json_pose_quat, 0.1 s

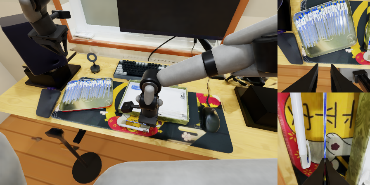R 375 17 14, 1 0 -100, 96 -27 1, 1. L 521 330 274, 21 -4 -98, -24 -97 -1, 18. Base. Camera 66 61 530, 69 -1 -72, -2 -100 -1
{"right": {"position": [0.375, 0.017, 0.014], "rotation": [0.003, 0.796, 0.606, 0.002], "gripper": 0.001}, "left": {"position": [0.521, 0.330, 0.274], "rotation": [0.009, 0.987, -0.120, 0.109], "gripper": 0.018}, "base": [0.000, 0.000, 0.000]}

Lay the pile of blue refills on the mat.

{"right": {"position": [0.377, 0.018, 0.014], "rotation": [0.003, 0.796, 0.606, 0.004], "gripper": 0.000}, "left": {"gripper": 0.019}}
